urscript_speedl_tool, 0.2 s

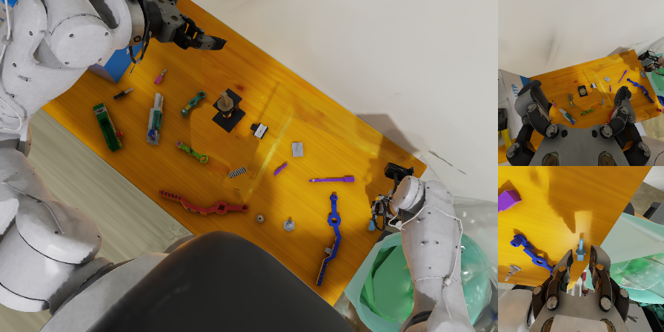R 384 995 111, -1 100 -1, 94 1 -35, 31. L -83 538 419, 65 58 49, 59 2 -81, 120. Camera 1039, 0 97 25, 100 0 0

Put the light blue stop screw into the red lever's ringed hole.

speedl(in_tool([0.000, -0.004, 0.000, 0.00, 0.00, 0.00]), a=5) # right
rq_move(188) # right
speedl(in_tool([0.000, 0.000, 0.000, 0.00, 0.00, 0.00]), a=5) # left
rq_move(0) # left
